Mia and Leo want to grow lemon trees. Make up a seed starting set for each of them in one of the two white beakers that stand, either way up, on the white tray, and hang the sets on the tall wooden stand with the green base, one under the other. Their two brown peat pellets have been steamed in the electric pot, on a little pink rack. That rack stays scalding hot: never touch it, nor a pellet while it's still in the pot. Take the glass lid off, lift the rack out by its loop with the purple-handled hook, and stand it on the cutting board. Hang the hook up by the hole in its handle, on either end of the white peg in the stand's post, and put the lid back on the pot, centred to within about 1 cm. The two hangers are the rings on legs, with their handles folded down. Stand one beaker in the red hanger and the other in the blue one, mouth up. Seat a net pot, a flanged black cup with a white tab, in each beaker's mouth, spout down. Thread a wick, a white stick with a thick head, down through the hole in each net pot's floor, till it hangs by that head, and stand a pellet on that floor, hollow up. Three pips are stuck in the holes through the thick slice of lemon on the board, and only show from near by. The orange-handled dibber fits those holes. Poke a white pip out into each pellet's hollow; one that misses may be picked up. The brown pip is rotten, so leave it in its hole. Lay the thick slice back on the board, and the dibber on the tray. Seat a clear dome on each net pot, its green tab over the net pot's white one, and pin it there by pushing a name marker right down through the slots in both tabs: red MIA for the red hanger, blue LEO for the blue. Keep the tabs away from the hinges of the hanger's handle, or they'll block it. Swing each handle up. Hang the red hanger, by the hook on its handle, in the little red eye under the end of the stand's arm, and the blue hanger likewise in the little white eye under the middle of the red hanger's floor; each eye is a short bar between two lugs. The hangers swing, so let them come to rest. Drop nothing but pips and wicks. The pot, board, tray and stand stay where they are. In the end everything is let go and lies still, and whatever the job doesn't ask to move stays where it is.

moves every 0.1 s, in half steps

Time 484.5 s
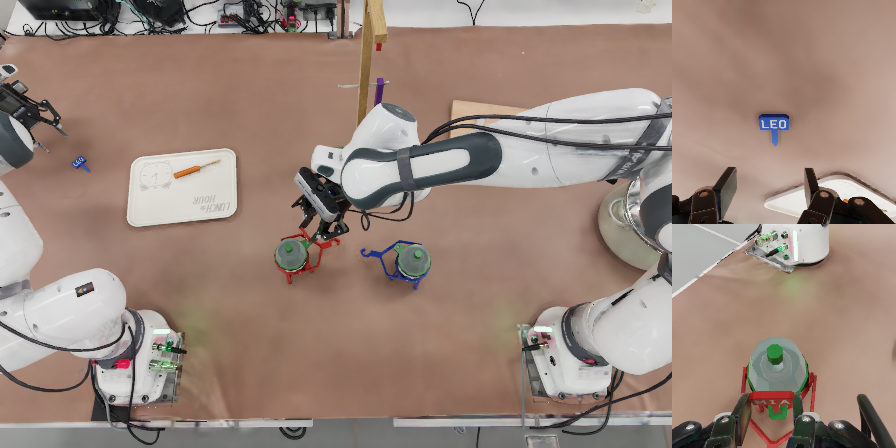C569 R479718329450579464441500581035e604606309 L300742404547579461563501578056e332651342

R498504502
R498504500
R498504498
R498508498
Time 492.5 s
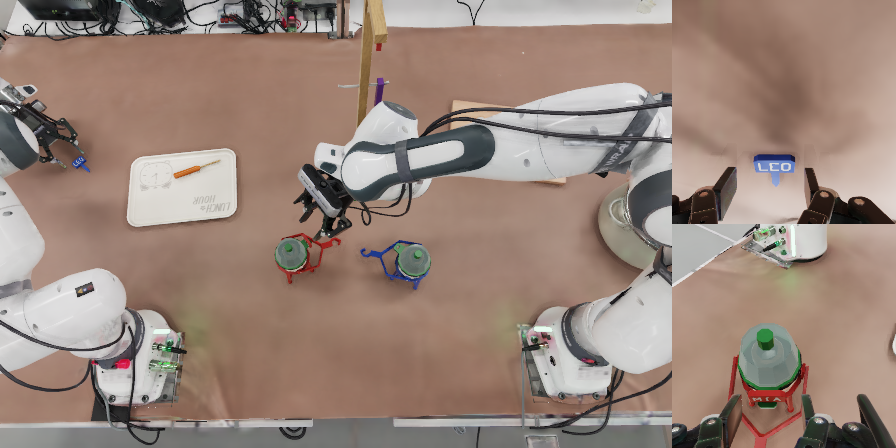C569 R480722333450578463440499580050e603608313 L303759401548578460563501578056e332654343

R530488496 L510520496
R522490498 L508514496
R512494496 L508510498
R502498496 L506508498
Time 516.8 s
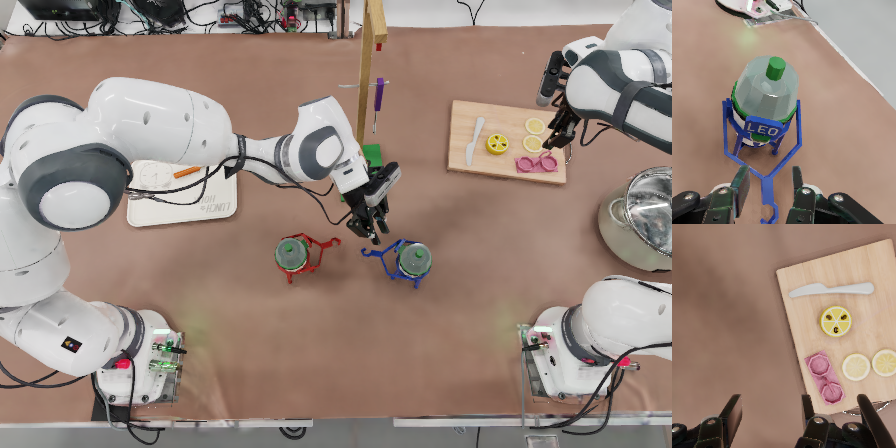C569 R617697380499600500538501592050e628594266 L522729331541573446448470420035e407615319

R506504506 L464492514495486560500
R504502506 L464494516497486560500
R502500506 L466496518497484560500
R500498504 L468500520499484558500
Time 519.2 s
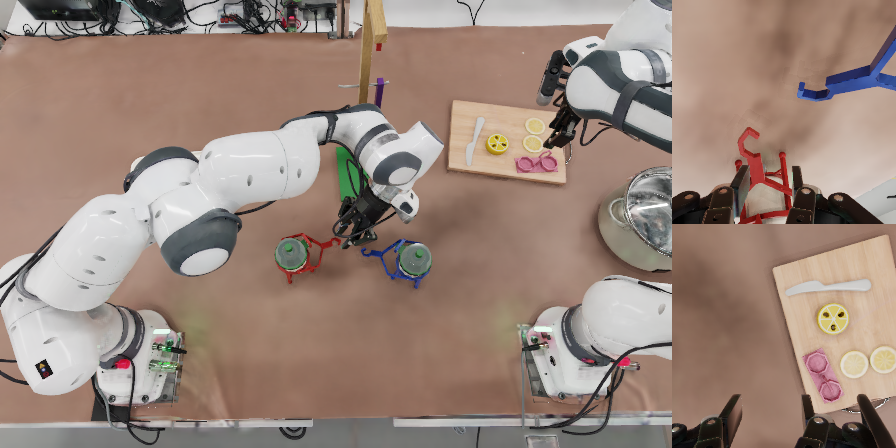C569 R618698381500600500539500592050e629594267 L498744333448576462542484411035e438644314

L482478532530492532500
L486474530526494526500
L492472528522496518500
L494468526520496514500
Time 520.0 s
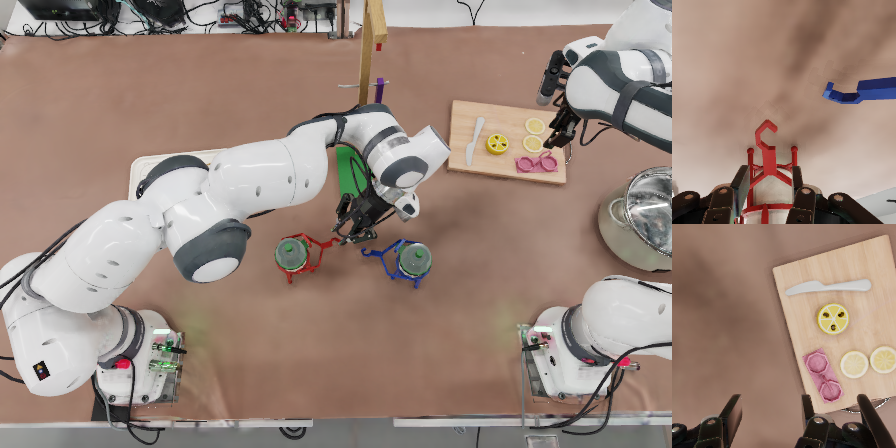C569 R618698381500600500539500592050e629594267 L496742336441574467546497411035e440648312

L498482510510500506500
L496490504
L496498500
L496502500
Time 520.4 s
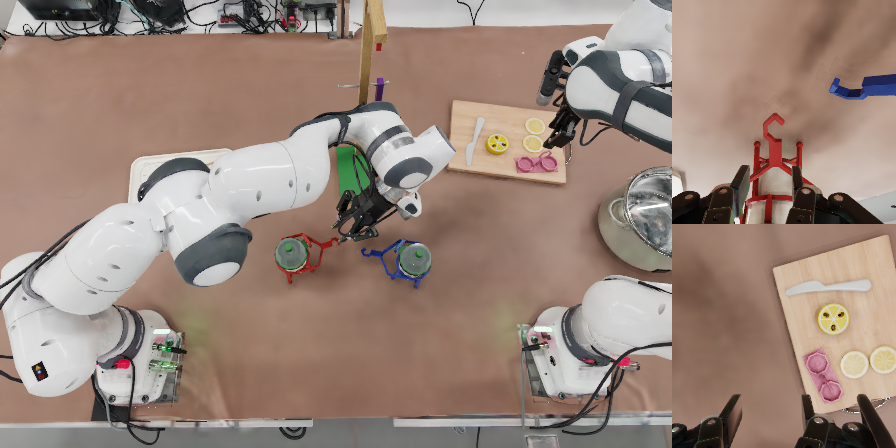C569 R618698381500600500539500592050e629594267 L496740337439573470546501411035e441648311

L496502500
L496502500
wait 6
L490512494
L482524488
L476534482
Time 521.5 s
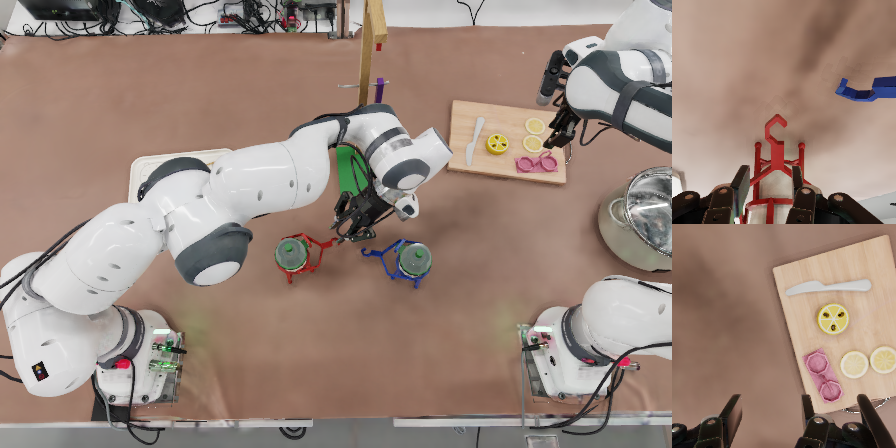C569 R618698381500600500539500592050e629594267 L494743337438572469546502411035e441648312

L474536480498500496500
L478522484
L480510484
L484504486
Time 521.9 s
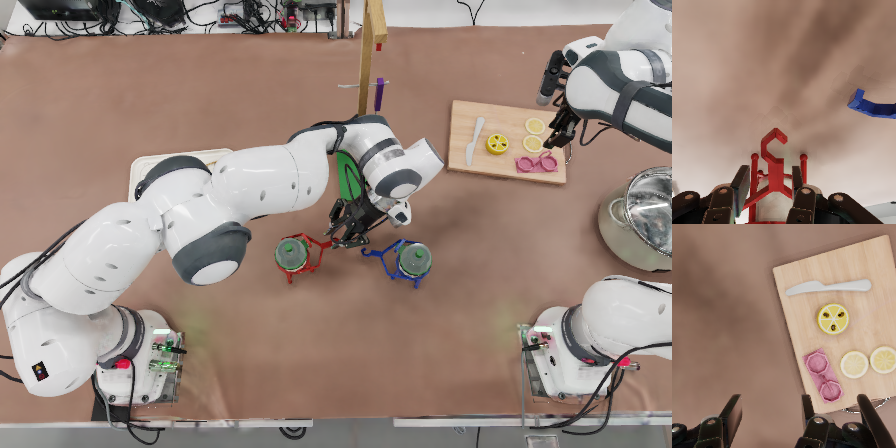C569 R618698381500600500539500592050e629594267 L491749335438572469546502411035e440647311

L484504486
L486504486
L488504486
L488504488
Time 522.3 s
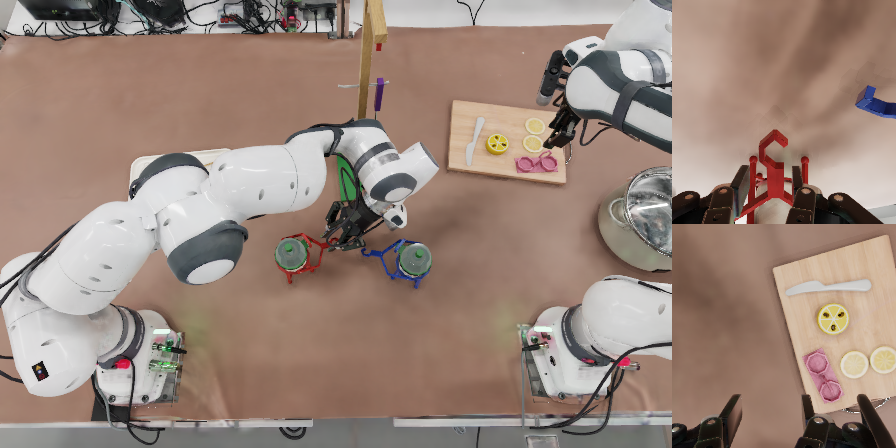C569 R618698381500600500539500592050e629594267 L488751334438572469546502411035e439645311

L490504488
L490504488
L492502490
L496496492
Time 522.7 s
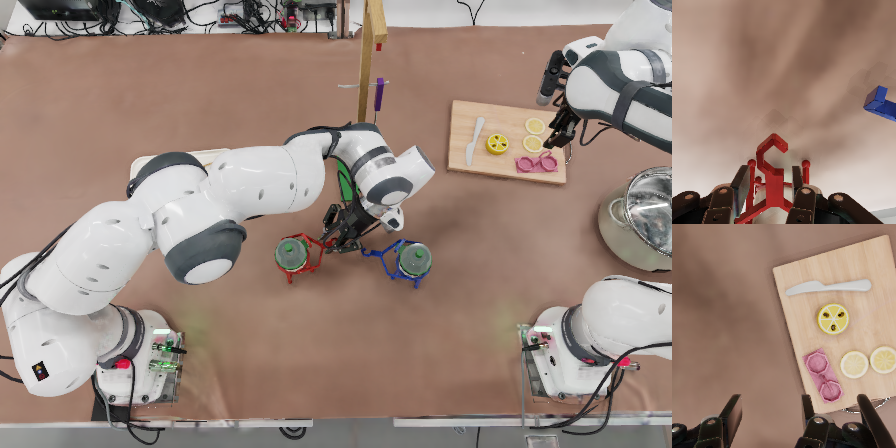C569 R618698381500600500539500592050e629594267 L487752333437572469546502411035e439644311

L500494492
L502490494500498494500
L504490494500498494500
L504492494500498494500
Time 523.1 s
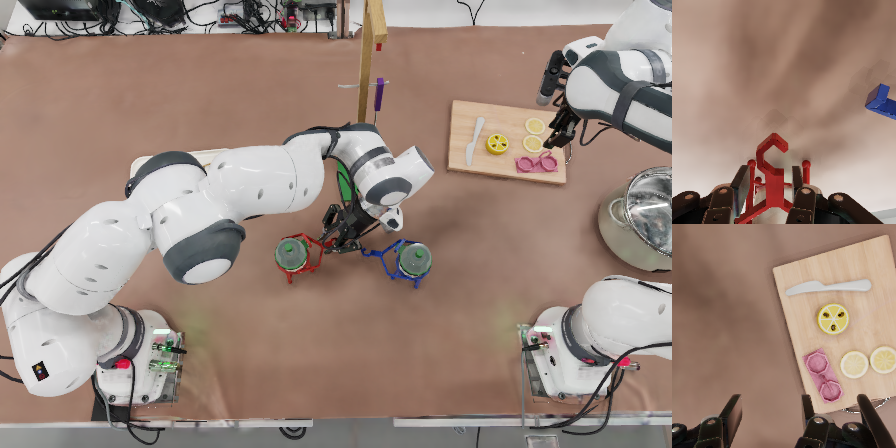C569 R618698381500600500539500592050e629594267 L487752333438572469546502411035e439643311

L502492494
L500494494
L500496494
L502500494
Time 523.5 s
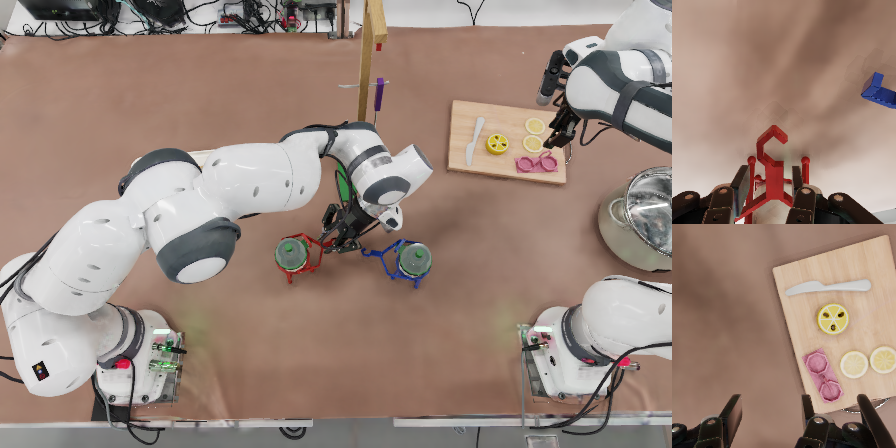C569 R618698381500600500539500592050e629594267 L486751333439573470546501411035e438640311

L504502496
L504504496
L504504498
L504504498
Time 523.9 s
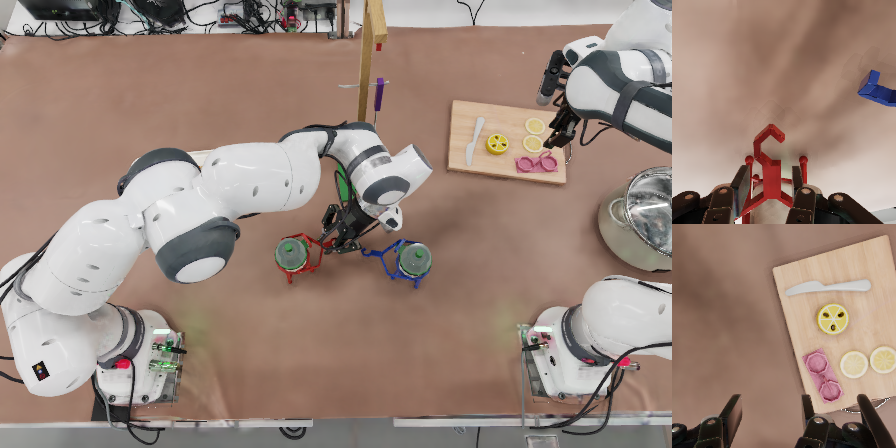C569 R618698381500600500539500592050e629594267 L487751332439573469546501411035e437640311

L504504500
L502504502
L502504502
L502504502
L502504502
L502504502500500500465
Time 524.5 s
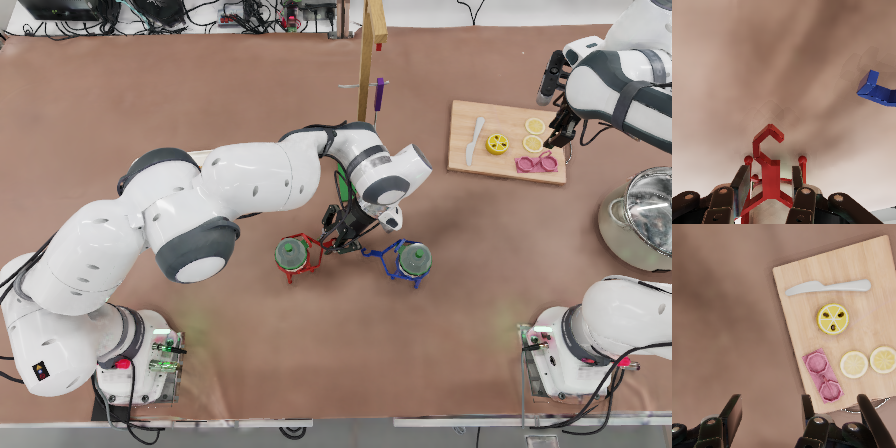C569 R618698381500600500539500592050e629594267 L487751332440573469547500412035e437640311

L502504502500500500465
L502504502500500500465
L502502502500500500481
L502502502500500500486
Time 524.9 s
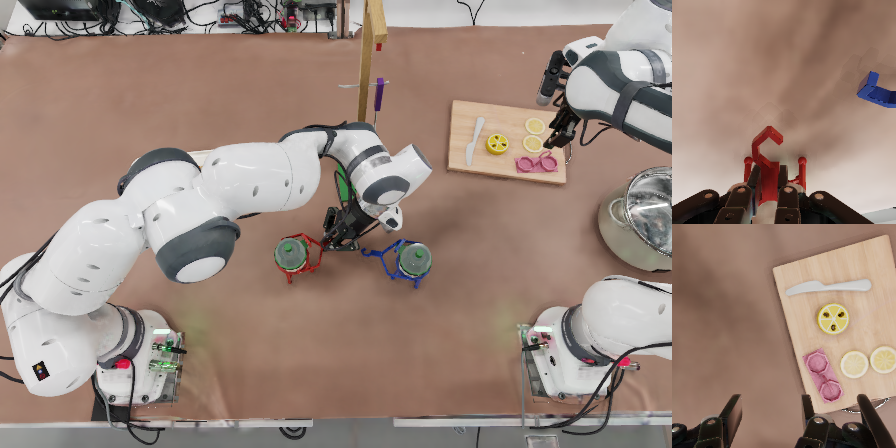C569 R618698380500600500539500592050e629594267 L487751332440573468547500412014e437640311

L502502502500500500486
L502502502500500500486
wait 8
L506494504504500494490
L510490506506500486490
L514478508514500474490
L516464508520500462490
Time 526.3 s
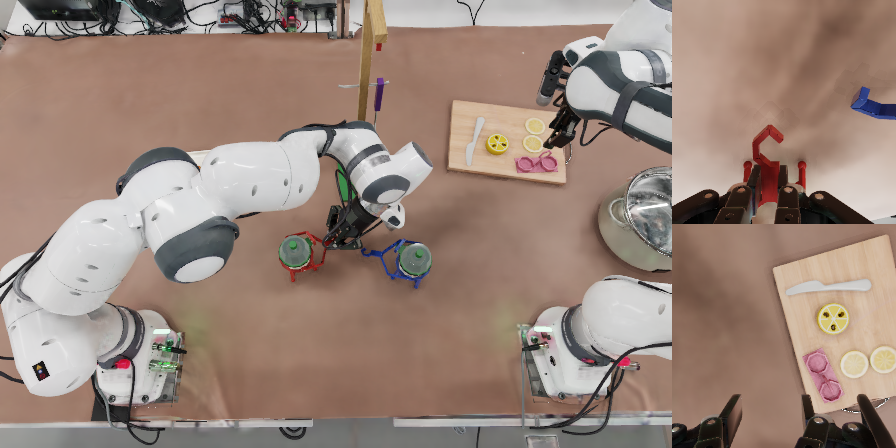C569 R618698380500600500539500592050e629594267 L490752334445578471547500412014e436638310

L506448504524500454490
L492436498526500452490
L476430494526498452490
L462428490526494454490
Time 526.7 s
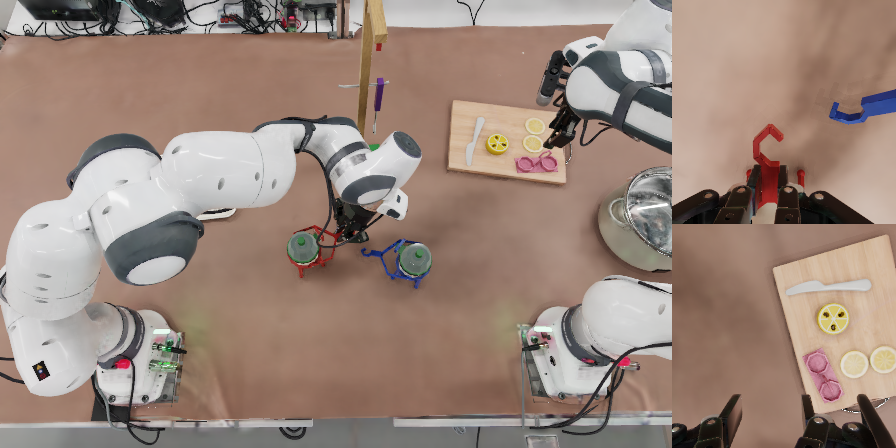C569 R618698380500600500539500592050e629594267 L497746338467592482548500412014e427623306

L448430490526484458490
L440432491524476462490
L430436495524468466490
L426440495522462470490
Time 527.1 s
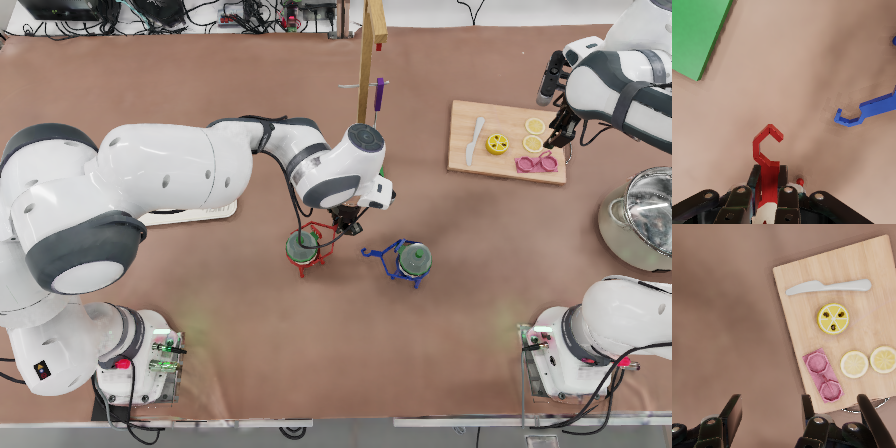C569 R618698380500600500539500592050e629594267 L496740342489599492558500418014e415609300

L424444493522458474490
L424448491522456476490
L424452487522456480490
L424454487522456482490
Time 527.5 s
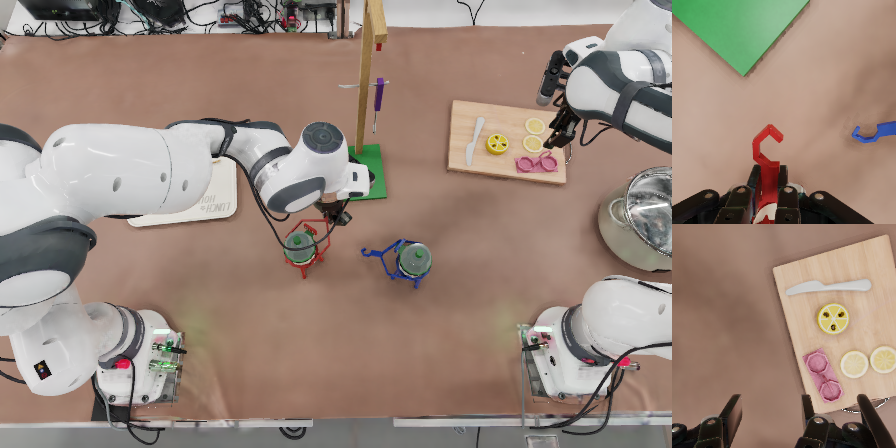C569 R618698380500600500539500592050e629594267 L491734346502600502575499434014e404602295

L422456485524456484490
L422454485526456486490
L422454481528456488490
L424456477528456488490
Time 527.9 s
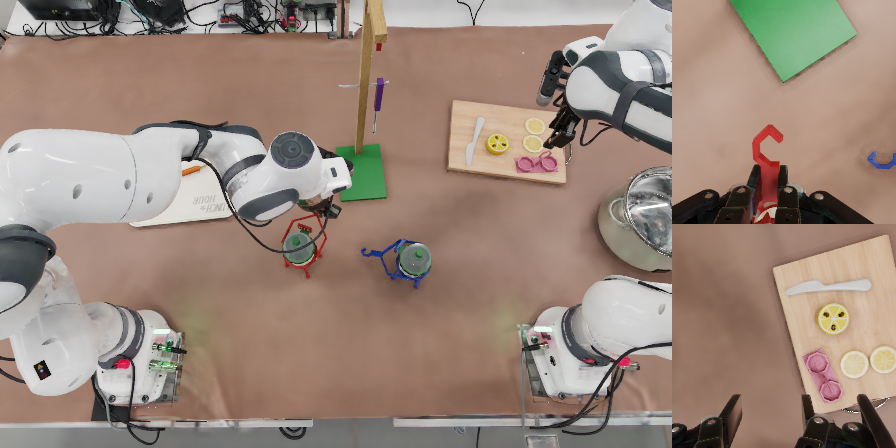C569 R618698380500600500539500592050e629594267 L484731349507599515590500456014e396598291

L426456471530458488490
L428456469530458488490
L430458465532460490490
L430458463532460490490
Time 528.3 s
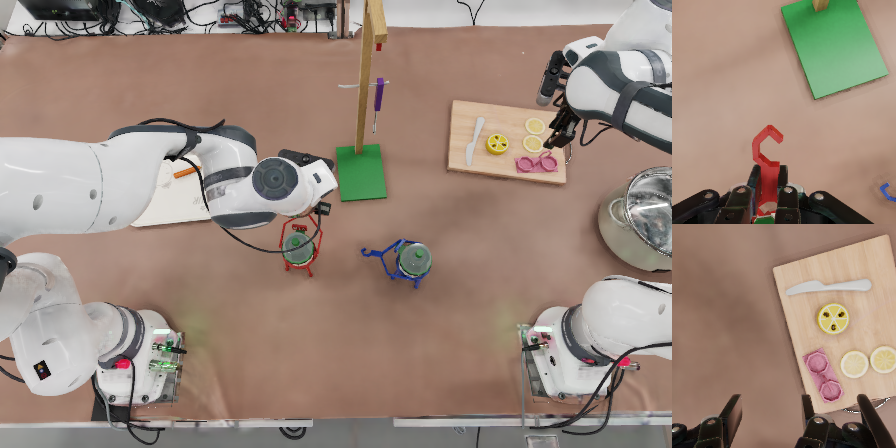C569 R618698380500600500539500592050e629594267 L478726349506595531598501479014e389595286

L434458457534462492490
L434456457536462496490
L436454455542464498490
L440452457548468500490
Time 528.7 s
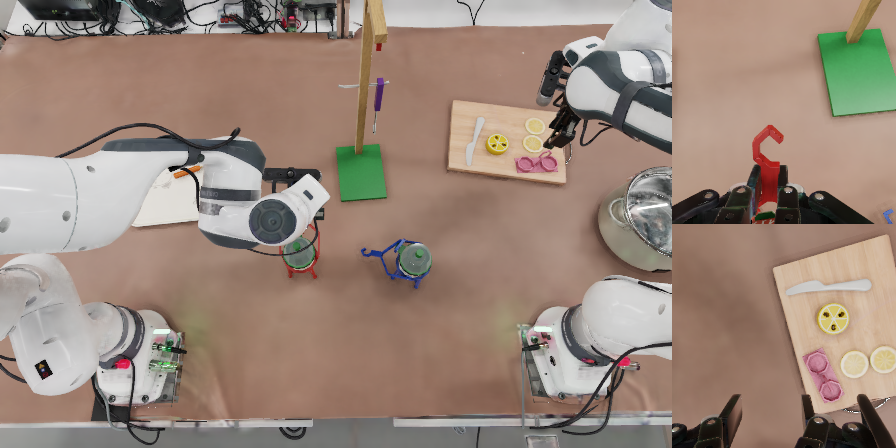C569 R618698380500600500539500592050e629594267 L474723346500590544600501498014e385594282

L448450456554478501490
L454448456558486503490
L460450456560494503490
L466450454562500503490
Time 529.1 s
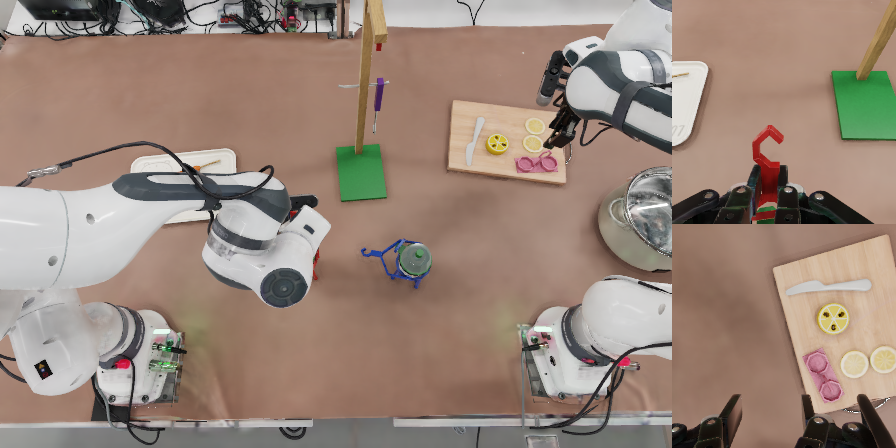C569 R618698380500600500539500592050e629594267 L471718339492574566599501511014e384594277

L470450454564504505490
L474450454566506505490
L480450458566506505490
L490450460566508505490
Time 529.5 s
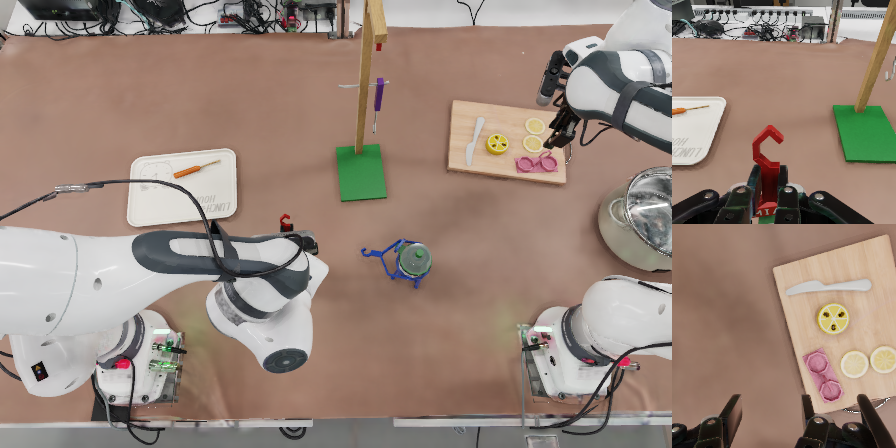C569 R618698380500600500539500592050e629594267 L468712331488553584599502513014e387594274

L500444468564508505490
L512436476564508503490
L532416512550508500490
L544400546534508498490
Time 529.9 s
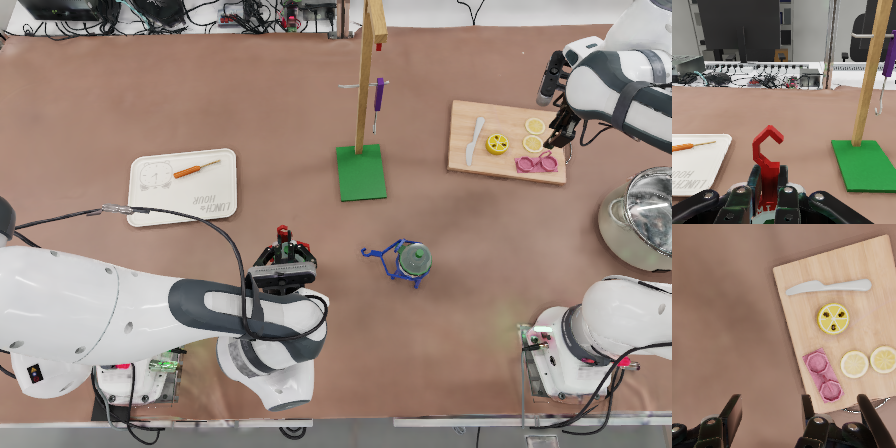C569 R618698380500600500539500592050e629594267 L469707327488531594599502512014e395596275

L549386574522508498490
L545370590516506498490
L541360596516506502490
L537356592514508502490
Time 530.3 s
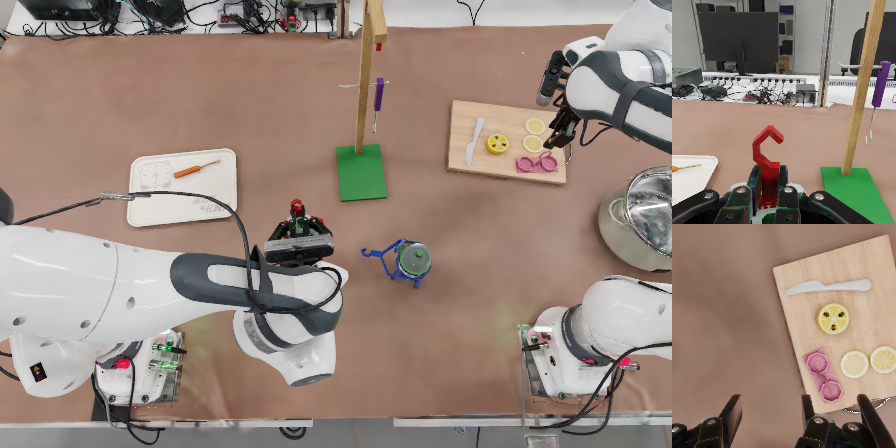C569 R618698380500600500539500592050e629594267 L477695339486528595599500515014e395596277

L537356586512512502490
L537358580512512502490
L537360578512512502490
L537362578512512502490
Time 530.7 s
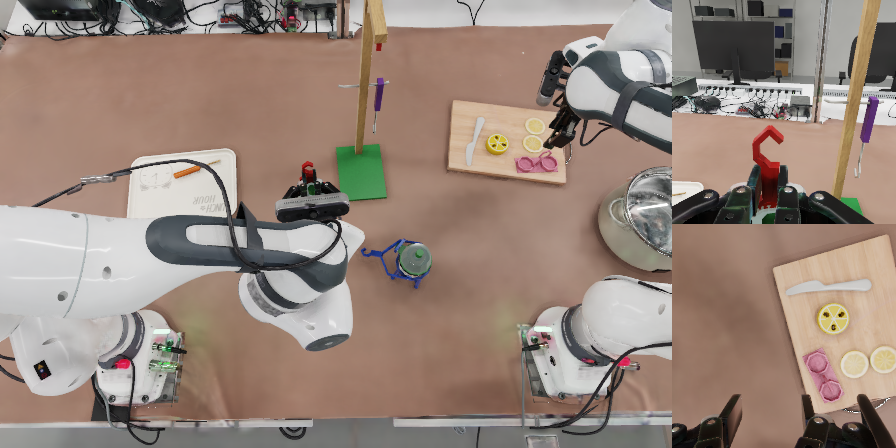C569 R618698380500600500539500592050e629594267 L483680352486528595599499514014e391595277

L537364578512512502490
L537364578512512504490
L537364576512512504490
L539364574512510504490
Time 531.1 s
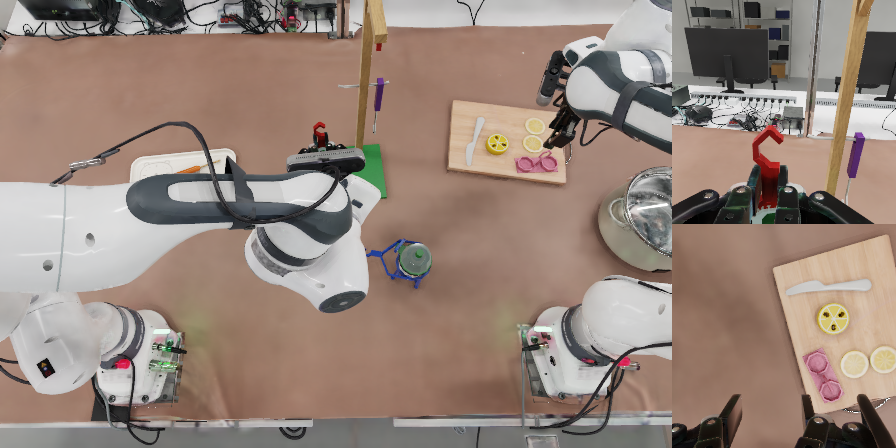C569 R618698380500600500539500592050e629594267 L489666364487528595599499514014e390595279

L541364574512510504490
L543366574514510504490
L545372572512510506490
L549382570512510506490
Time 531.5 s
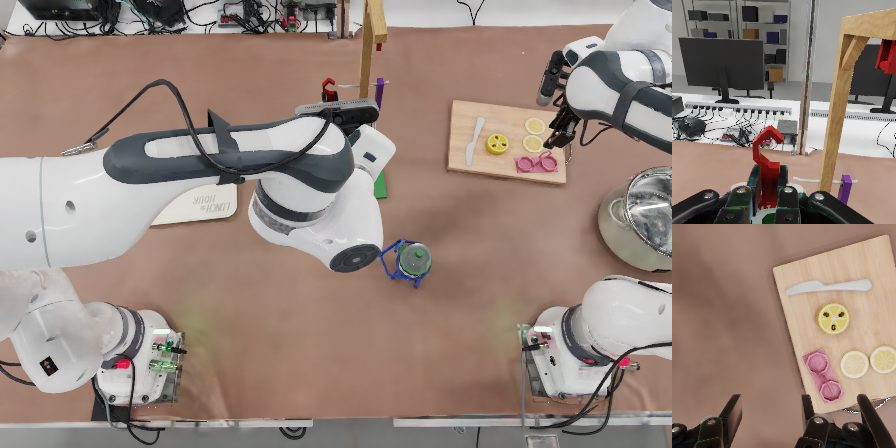C569 R618698380500600500539500592050e629594267 L494651376488528595599498513014e391595281

L549402558512510506490
L550416546512508506490
L546438528512508506490
L544450516512508506490
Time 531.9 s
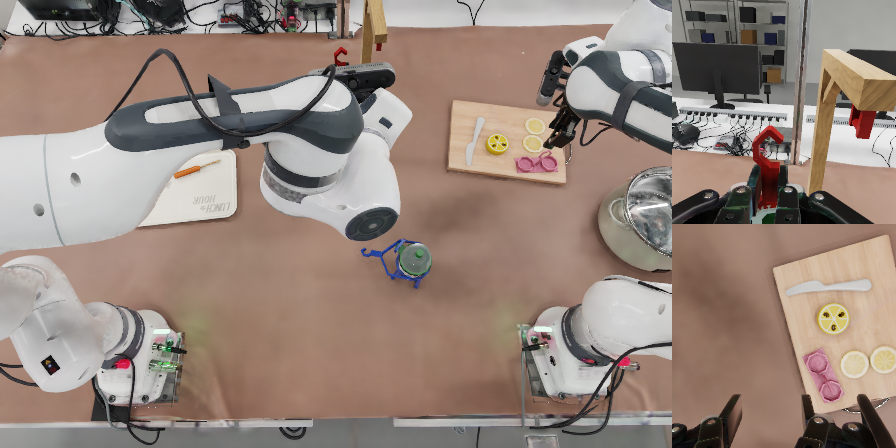C569 R618698380500600500539500592050e629594267 L499643383488528595599498513014e394596284

L538456508512508506490
L526456502512508506490
L524456498514508508490
L524454496514508508490
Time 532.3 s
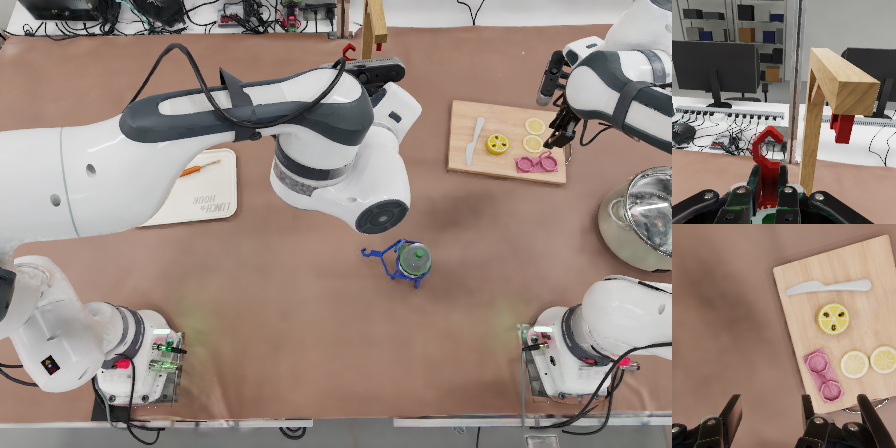C569 R618698380500600500539500592050e629594267 L503644385489529595599498512014e397597287

L526454494514508506490
L528454492514506506490
L524454490514506506490
L518456490514506508490
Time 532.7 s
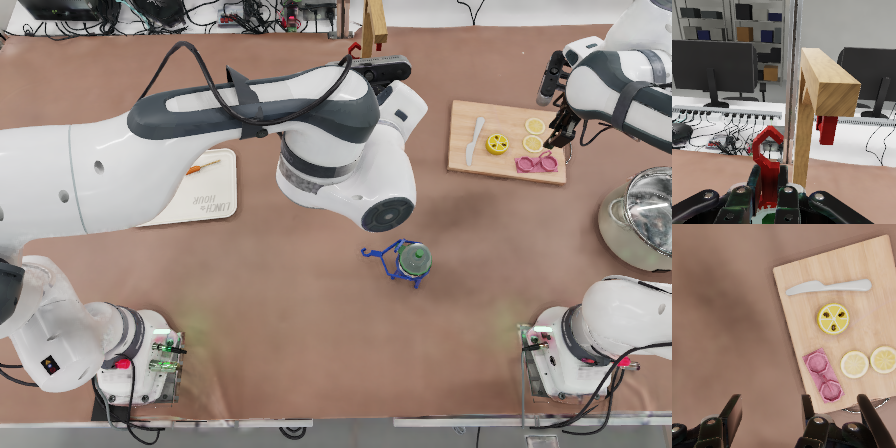C569 R618698380500600500539500592050e629594267 L505644385490529595599497512014e398598288

L512454490514506508490
L506454490516504508490
L506452488516504508490
L506452488516504508490
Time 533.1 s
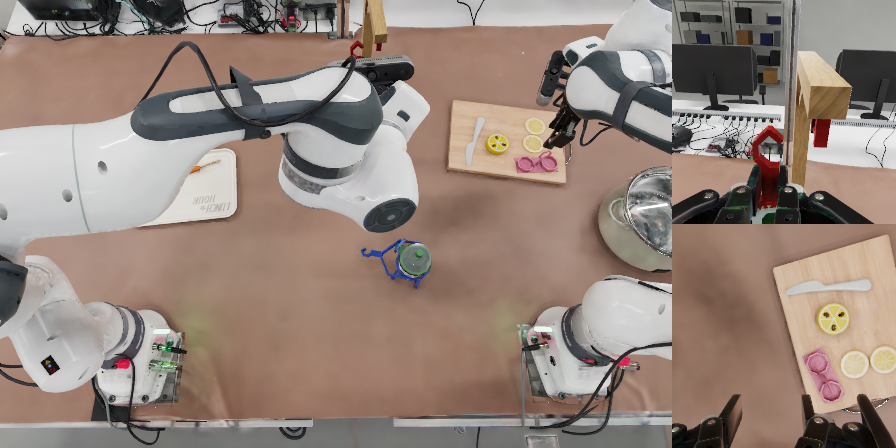C569 R618698380500600500539500592050e629594267 L506642385490527596599498511014e399598288

L506460488512504506490
L502472490508504504490
L496484496
L492492500
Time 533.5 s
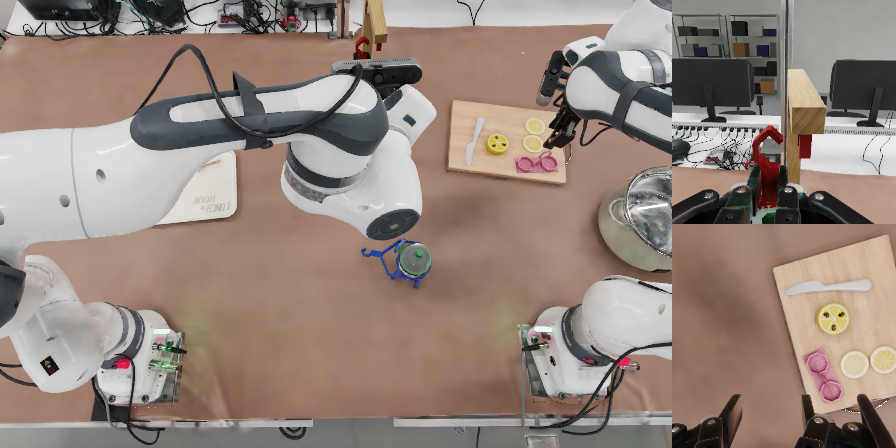C569 R618698380500600500539500592050e629594267 L508638384491523597600500509014e399598287

L490496500
L490498500
L492498500
L492500500
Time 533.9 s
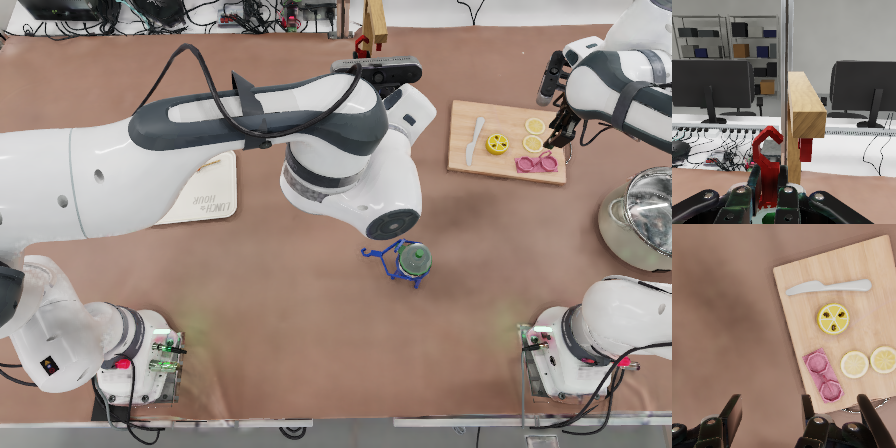C569 R618698380500600500539500592050e629594267 L507638384491523597600500509014e399598287

L492502500
L492504500
L494504500
L498504500
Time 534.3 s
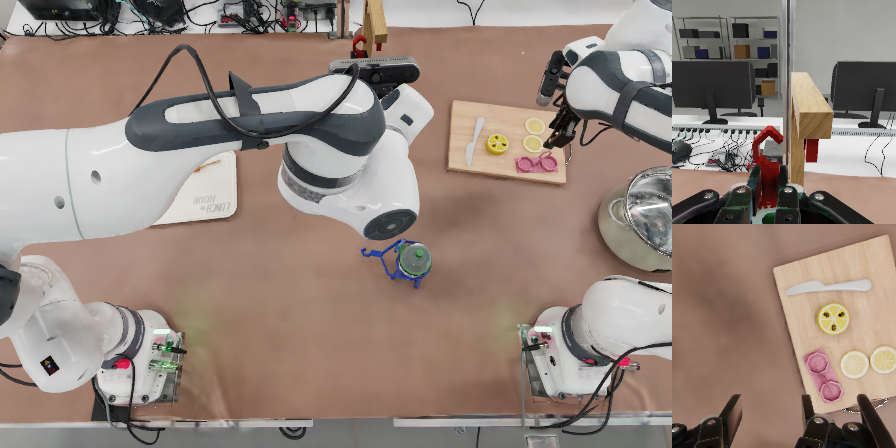C569 R618698380500600500539500592050e629594267 L506638384490522597600501510014e398598287

hold
hold
hold
hold
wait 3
